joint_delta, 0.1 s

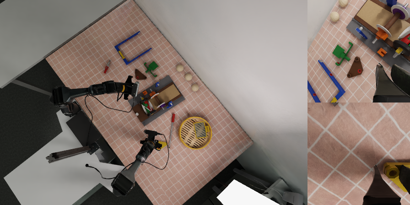R joints 15 97 -46 -4 34 -24, 292 -229 23, 16 0 -99, 65 -75 11, 36. L joints -27 101 -90 5 50 29, 422 98 207, 53 -19 -83, -75 -56 -35, 17. Camera 341 -178 1400, 9 11 -99, 78 -63 0

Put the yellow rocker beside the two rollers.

R500499502487486511501 L500500500500500500501
